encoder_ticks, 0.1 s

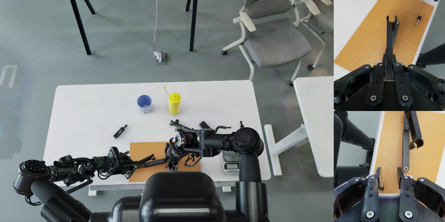R joints 89 -6 -18 80 65 -36 -33, 265 5 147, -15 29 -95, 97 22 -8, 31. L joints -64 51 30 -102 111 7 -7, 268 155 106, 22 -64 -74, -88 -45 13, 12. Camera 34 -2 1272, 41 1 -91, 0 -100 -1
3061,1984,1847,2963,2785,1637,1677,31,1317,2623,2385,893,3308,2129,1970,12

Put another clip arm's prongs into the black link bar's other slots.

3061,1984,1847,2963,2785,1637,1677,32,1287,2521,2377,883,3337,2075,1997,0
